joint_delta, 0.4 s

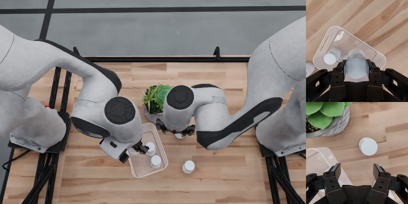R joints -10 0 9 -152 -3 151 62, -25 -47 122, 3 -2 -100, -18 -98 1, 60. L joints -2 -14 -6 -161 -1 148 68, -90 100 176, 1 -2 -100, 60 80 -1, 35. Camera -318 24 1052, 41 1 -91, 1 -100 -1

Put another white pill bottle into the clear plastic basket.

R486455474428540539402501 L505535495526491501458465
